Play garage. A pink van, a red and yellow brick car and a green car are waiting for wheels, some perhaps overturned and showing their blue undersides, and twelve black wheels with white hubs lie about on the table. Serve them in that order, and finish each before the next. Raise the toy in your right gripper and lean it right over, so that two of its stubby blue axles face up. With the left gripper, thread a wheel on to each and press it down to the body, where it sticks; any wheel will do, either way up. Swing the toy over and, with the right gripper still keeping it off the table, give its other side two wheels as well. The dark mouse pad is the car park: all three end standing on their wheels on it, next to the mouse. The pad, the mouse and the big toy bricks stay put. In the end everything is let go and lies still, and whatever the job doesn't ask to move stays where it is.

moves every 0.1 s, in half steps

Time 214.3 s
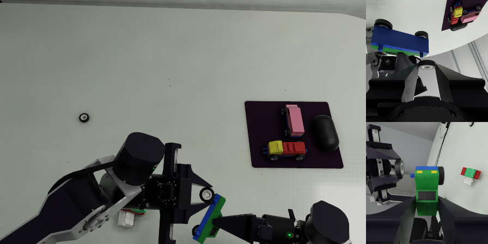C563 R514668283402509518513596523031 L511657290578561513507471595027

R500504502 L516512491
R502504502 L516512491
R502504502 L516512491
R500504502 L510510495
R500504502 L506508498
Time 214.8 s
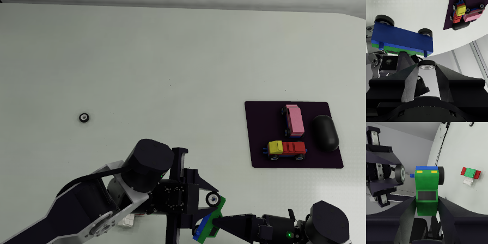C563 R514668283402509518513596523031 L513658288578561512507471595027

R502504502 L502506502
R502504502 L502506502
R500504502 L502506502
R500504502 L502506502
R502504502 L502506502
R502504502 L502506502
R500504502 L502504500
R500504502
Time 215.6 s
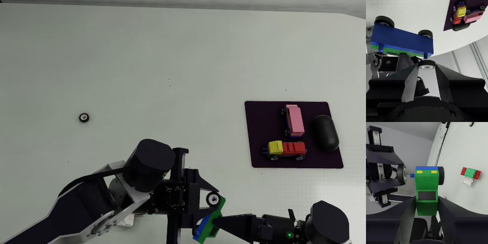C563 R514668283402509518513596523031 L514659288578561512507472596027

R502504502
R502504502
R500504502
R500504502 L502504500
R502504502 L504508498
R502504502 L504518502
R500504502 L502524504
